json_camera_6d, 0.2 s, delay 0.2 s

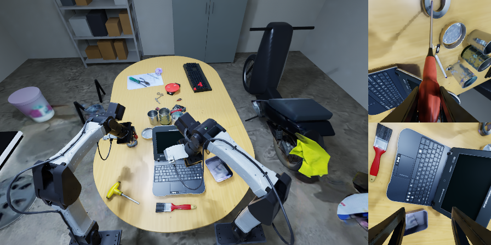R 3 144 698, -28 49 83, -36 -85 38, 60. L -257 76 851, 28 33 90, -3 -94 35, 26. Camera 873, 0 -67 -75
{"right": {"position": [0.003, 0.144, 0.698], "rotation": [-0.891, 0.193, -0.410, -0.361, -0.851, 0.383], "gripper": 0.060}, "left": {"position": [-0.257, 0.076, 0.851], "rotation": [-0.961, 0.124, 0.248, -0.030, -0.936, 0.350], "gripper": 0.026}}

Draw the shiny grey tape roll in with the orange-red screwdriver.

{"right": {"position": [0.003, 0.144, 0.698], "rotation": [-0.891, 0.192, -0.412, -0.360, -0.851, 0.382], "gripper": 0.060}, "left": {"position": [-0.237, 0.152, 0.785], "rotation": [-0.947, -0.055, 0.316, 0.209, -0.854, 0.476], "gripper": 0.000}}
